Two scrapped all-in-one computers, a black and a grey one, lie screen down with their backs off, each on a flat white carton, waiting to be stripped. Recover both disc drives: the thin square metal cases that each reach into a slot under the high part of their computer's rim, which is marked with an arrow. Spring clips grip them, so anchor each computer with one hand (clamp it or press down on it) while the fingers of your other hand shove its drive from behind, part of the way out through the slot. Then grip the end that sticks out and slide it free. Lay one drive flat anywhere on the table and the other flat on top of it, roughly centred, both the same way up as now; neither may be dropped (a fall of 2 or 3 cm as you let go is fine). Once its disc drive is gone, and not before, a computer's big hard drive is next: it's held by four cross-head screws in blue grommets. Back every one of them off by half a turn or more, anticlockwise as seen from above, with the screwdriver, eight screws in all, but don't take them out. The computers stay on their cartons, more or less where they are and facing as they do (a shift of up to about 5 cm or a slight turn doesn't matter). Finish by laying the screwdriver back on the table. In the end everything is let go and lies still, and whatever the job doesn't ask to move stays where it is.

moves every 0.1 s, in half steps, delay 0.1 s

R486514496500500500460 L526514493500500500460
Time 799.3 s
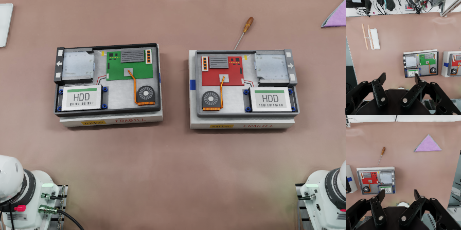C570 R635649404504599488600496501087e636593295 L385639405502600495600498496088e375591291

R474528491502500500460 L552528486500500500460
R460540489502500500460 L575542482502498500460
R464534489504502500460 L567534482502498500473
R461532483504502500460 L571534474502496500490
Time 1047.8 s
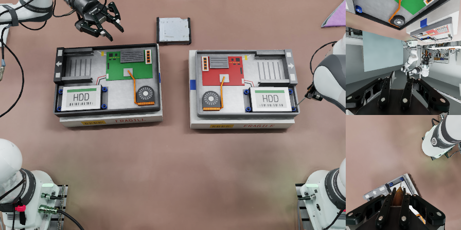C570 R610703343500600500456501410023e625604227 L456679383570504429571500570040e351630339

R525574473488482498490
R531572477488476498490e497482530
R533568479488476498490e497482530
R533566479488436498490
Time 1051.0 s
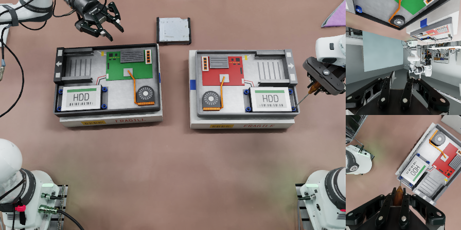C570 R615704347497600498439500579023e670601247 L456679383570504429571500570040e351630339

R496500498e498500500
R496500498e498500498
R496500498
R496500498
R496500498
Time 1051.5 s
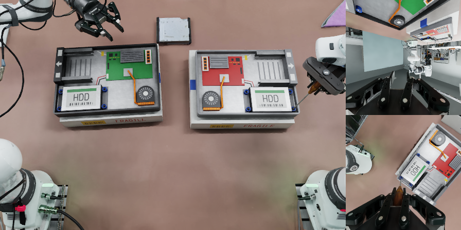C570 R615704347497600498438500578023e670601247 L456679383570504429571500570040e351630339

hold
hold
hold
hold
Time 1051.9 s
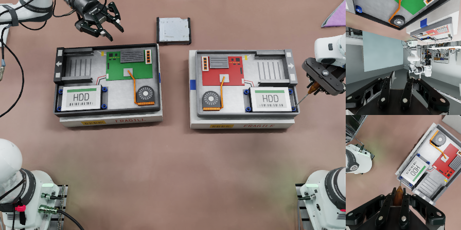C570 R614703347498600498437500578023e670601247 L456679383570504429571500570040e351630339

hold
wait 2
R502460498502502498490
R502420498504500496490
R502412498
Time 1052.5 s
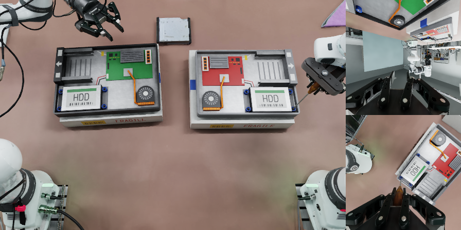C570 R614701348500600499438501578023e670601247 L456679383570504429571500570040e351630339

R500416498
R489446520502516504490
R477470543500530506490
R477486543498530506490
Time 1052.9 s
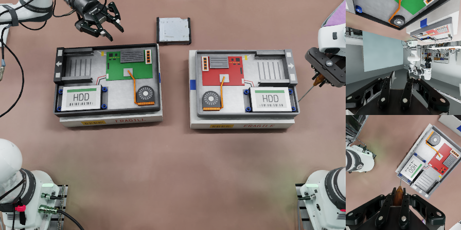C570 R613692350501600501442500582023e669600247 L456679383570504429571500570040e351630339

R472496559498530504490
R470504565496530502490
R470506567496530500490
R476504559496526500490
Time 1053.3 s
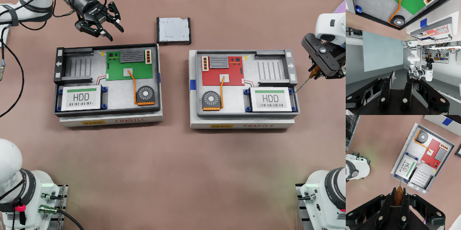C570 R610691357500600501455499589023e664597252 L456679383570504429571500570040e351630339

R481502543498564500490
R487498528500604502490
R493496516500636502490
R500496512502650502490
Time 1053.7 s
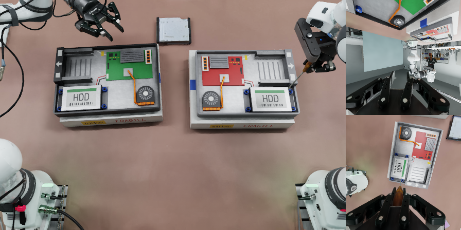C570 R607692361501600500498500600023e657594256 L456679383570504429571500570040e351630339

R504496512502654502490
R506498512502656502490
R504500510502658504490
R504502510502658504490
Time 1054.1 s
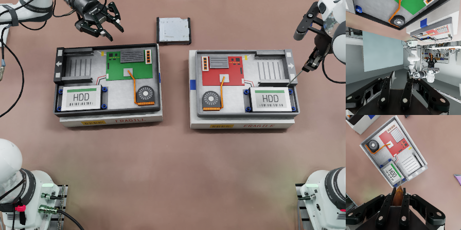C570 R607691361502600500571499570023e651593254 L456679383570504429571500570040e351630339

R504502510502658504490
R506504508502658504490
R506504508502658502490
R506504508504658502490
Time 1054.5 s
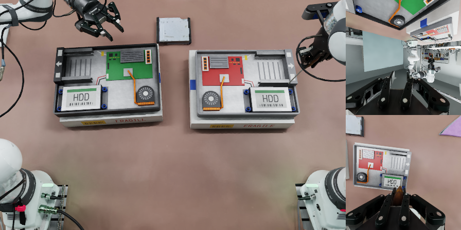C570 R607691361501600499600498494023e644593251 L456679383570504429571500570040e351630339

R506502510504658502490
R506502510504658504490
R506502508504658504490
R508500508504658504490
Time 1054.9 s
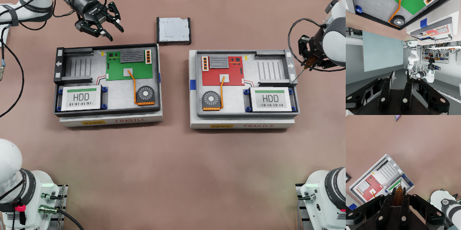C570 R606691361502600499563498422023e638593249 L456679383570504429571500570040e351630339

R508498508504658502490e439508482
R508496508504658502490e437510480
R510492508504634502490
R510488506504608502490
